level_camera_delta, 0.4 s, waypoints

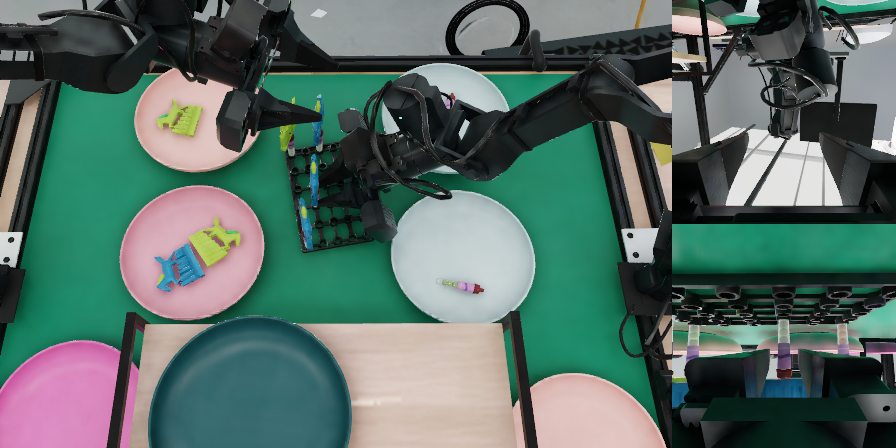R -19 707 348, -88 45 -18, 19 -1 -98, 24. L -16 511 380, 95 18 -25, 25 0 97, 67. Camera 749, 0 92 39, 100 0 0

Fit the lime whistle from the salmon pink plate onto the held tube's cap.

R539474509501500500501 L500500500500500500501
